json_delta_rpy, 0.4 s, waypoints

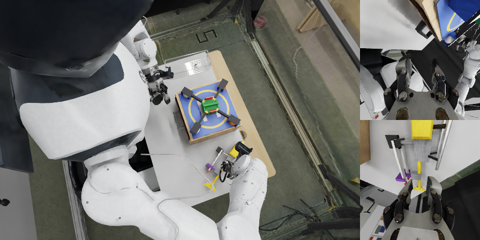R 361 -304 88, -10 9 -99, 59 -80 -14, 35. L 176 85 182, 8 -76 -65, 68 -43 59, 46. Camera 145 -257 1072, 8 25 -96, 95 -32 0

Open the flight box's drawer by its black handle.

{"right": {"position": {"x": 0.2, "y": 0.2, "z": 0.1}, "grip": 0.28}, "left": {"position": {"x": 14.7, "y": -21.7, "z": -21.9}, "rotation": {"roll": 3.1, "pitch": 12.2, "yaw": 22.7}, "grip": 0.30}}
